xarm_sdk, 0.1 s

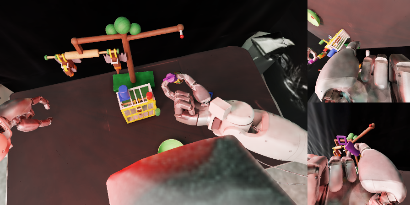R 438 -94 305, 80 32 50, 7 -89 46, 22, tips -42 -82 196, -40 -112 197, -23 -78 100, -3 -80 92, 15 -86 82. L 482 333 181, 2 -33 -94, 98 18 -4, 36, tips -45 79 195, -43 123 197, -19 78 98, 0 79 93, 19 85 82. Camera 190 34 806, 35 -10 -93, -27 -96 0
right.set_servo_cartesian([438.4, -94.3, 305.3, 42.6, -47.2, 150.4])
right.set_gripper_position(198)
right.move_thumb(-42.3, -82.0, 195.7)
right.move_index(-39.7, -111.9, 196.7)
right.move_middle(-22.8, -78.2, 100.2)
right.move_ring(-2.8, -80.0, 92.2)
right.move_little(15.1, -86.1, 81.6)
left.set_servo_cartesian([482.5, 332.8, 181.2, -177.7, 19.0, 101.0])
left.set_gripper_position(321)
left.move_thumb(-45.3, 78.7, 195.4)
left.move_index(-43.5, 123.0, 196.7)
left.move_middle(-19.0, 78.3, 98.3)
left.move_ring(0.5, 79.3, 92.5)
left.move_little(19.0, 85.3, 81.7)

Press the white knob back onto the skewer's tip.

right.set_servo_cartesian([467.7, -123.8, 319.2, 24.7, -67.0, 158.2])
right.set_gripper_position(0)
right.move_thumb(-42.7, -81.2, 196.1)
right.move_index(-39.5, -111.4, 196.5)
left.set_servo_cartesian([482.6, 333.6, 180.2, -177.7, 19.0, 101.2])
left.set_gripper_position(350)
left.move_index(-43.2, 122.3, 196.5)
